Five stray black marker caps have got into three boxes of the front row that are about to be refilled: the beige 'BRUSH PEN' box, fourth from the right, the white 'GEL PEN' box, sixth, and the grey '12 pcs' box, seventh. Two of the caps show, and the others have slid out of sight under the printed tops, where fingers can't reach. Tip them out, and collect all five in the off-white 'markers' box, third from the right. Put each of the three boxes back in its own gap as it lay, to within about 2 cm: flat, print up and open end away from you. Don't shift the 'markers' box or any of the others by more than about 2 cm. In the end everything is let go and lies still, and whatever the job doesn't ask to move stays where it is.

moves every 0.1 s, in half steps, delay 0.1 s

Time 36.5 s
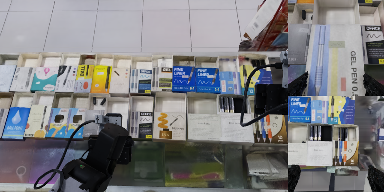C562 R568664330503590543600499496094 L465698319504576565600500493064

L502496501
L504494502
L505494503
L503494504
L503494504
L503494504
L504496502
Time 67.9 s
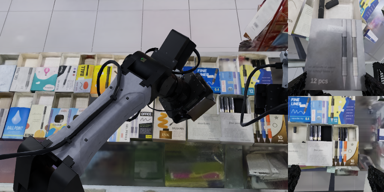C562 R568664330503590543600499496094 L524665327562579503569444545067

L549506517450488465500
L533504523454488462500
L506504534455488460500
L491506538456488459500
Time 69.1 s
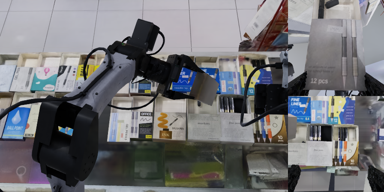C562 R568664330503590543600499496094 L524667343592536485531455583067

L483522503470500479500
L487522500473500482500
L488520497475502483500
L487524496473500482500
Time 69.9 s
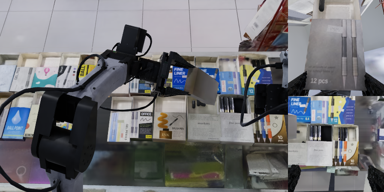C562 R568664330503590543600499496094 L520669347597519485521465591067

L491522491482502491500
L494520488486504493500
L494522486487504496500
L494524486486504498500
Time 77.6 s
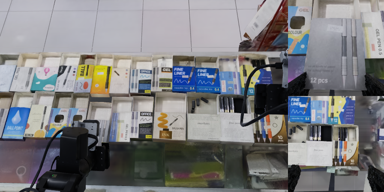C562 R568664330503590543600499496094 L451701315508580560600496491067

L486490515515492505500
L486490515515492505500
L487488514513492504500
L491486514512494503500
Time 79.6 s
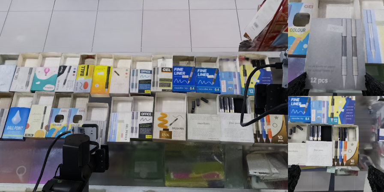C562 R568664330503590543600499496094 L448708316503576565600500496067

L502518505
L503506508
L502504505
L502504501500502500517
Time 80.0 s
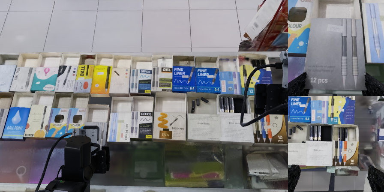C562 R568664330503590543600499496094 L448711317503575566600500496067

L501506498497502501517
L502508496497502501512
L502510496
L500508496
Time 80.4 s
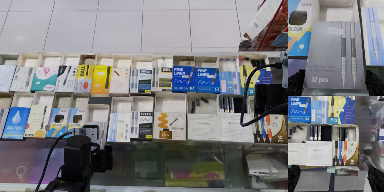C562 R568664330503590543600499496094 L448710317503575567600500496083

L500506496
L501496480
L498490463
L497486447
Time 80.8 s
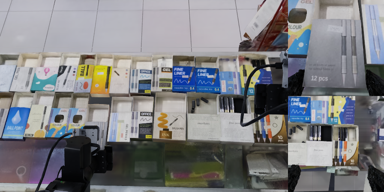C562 R568664330503590543600499496094 L448710317503574567600500496083

L496492436493502501500
L497512441484502501500
L498530450479502503500
L500536462477502502494
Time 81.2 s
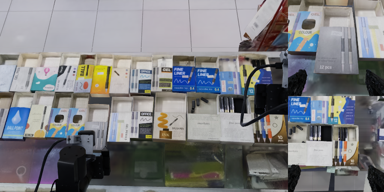C562 R568664330503590543600499496094 L447704313504569573600500496083

L500528473484502501494
L501520480488500501488
L502516483491500500488
L502512487491500500488
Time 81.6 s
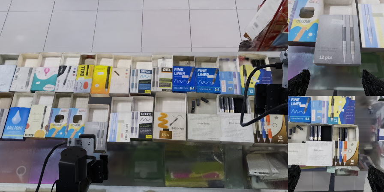C562 R568664330503590543600499496094 L447707310503573568600500495071

L499506493496500500488
L499502497498500499488
L500498500500500500488
L501498503501500498488
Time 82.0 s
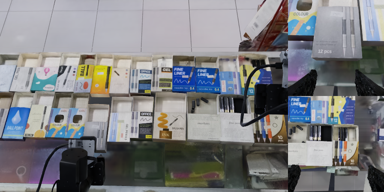C562 R568664330503590543600499496094 L447708308503575566600500495053

L501496503501500498488
L501496503503500499492
L501496503
L501496503
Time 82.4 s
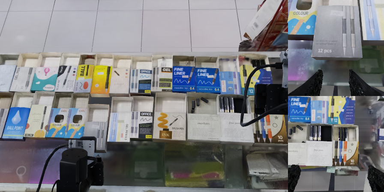C562 R568664330503590543600499496094 L447708308503575566600500495039

L501496503
L501496503
L500498518
L500498533
L502494547
L502482565509500500500
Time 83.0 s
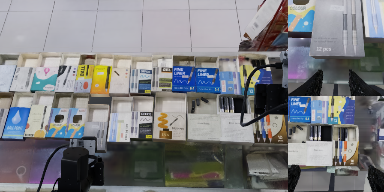C562 R568664330503590543600499496094 L447712308503579562600501495038

L505462582519502498500
L506462585518502500500
L504462584518502500500
L505464582518502500500
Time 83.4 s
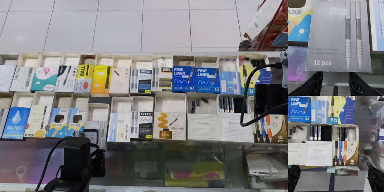C562 R568664330503590543600499496094 L447713314502580560600501496038

L504468571518502500500
L502474556516502499500
L502478546514502498500
L502480541513502500500
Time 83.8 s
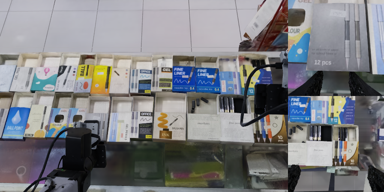C562 R568664330503590543600499496094 L447712320502579561600501496038

L503472526513504500500
L502464510513504500500
L503424504512504499500
L503396493507502499500
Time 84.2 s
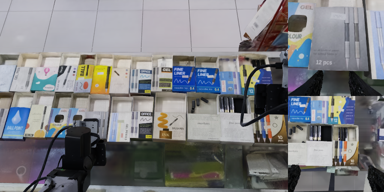C562 R568664330503590543600499496094 L447710321502577564600500496038

L507382495489504499540
L511384496473504500540
L516402499458502500537
L522418495449504500516
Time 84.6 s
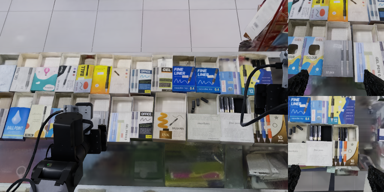C562 R568664330503590543600499496094 L448687325502574568600501496081

L528428498447502499509
L530426503447500499500
L521456493461500499500
L511486481471498500500
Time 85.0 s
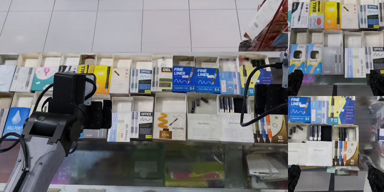C562 R568664330503590543600499496094 L452671331504585553600500493093

L501516465479498499500
L503514475483498498500
L506506487490498497500
L505504494493498497500
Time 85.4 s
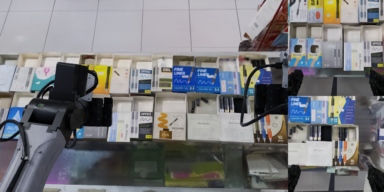C562 R568664330503590543600499496094 L452671329503589545600500494093

L505500498
L505496503
L503494504
L503494504
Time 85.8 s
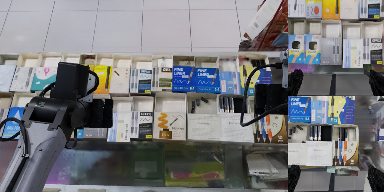C562 R568664330503590543600499496094 L453672328503590543600499494093

hold
hold
hold
hold
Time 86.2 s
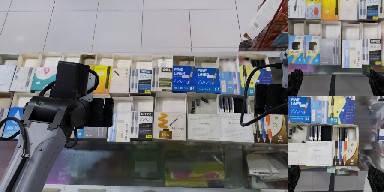C562 R568664330503590543600499496094 L453671328504590543600498494093

hold
hold
hold
hold
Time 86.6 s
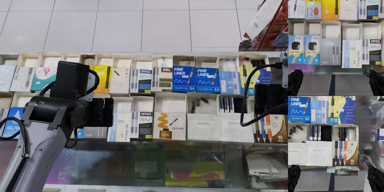C562 R568664330503590543600499496094 L453671328504590543600498494093

hold
hold
hold
hold
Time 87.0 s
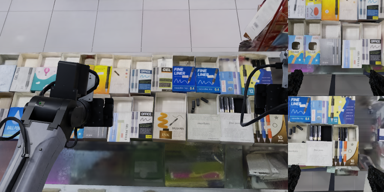C562 R568664330503590543600499496094 L453671328504590543600498494093

hold
hold
hold
hold
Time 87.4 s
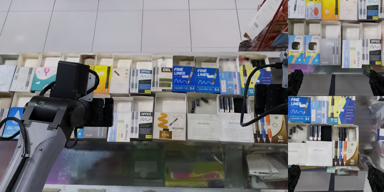C562 R568664330503590543600499496094 L453671328504590543600498494093

done
